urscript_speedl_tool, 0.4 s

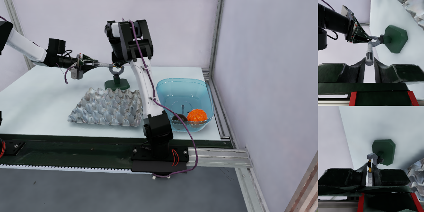R -209 441 1068, 10 83 55, 9 54 -84, 12. L -322 421 1038, 95 24 21, -24 97 -6, 24. Camera 565, 0 55 84, 100 0 0

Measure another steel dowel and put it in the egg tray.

speedl(in_tool([0.000, 0.000, 0.000, 0.00, 0.00, 0.00]), a=5) # right
rq_move(255) # right
speedl(in_tool([0.001, -0.001, 0.000, 0.02, 0.05, -1.58]), a=5) # left
rq_move(255) # left
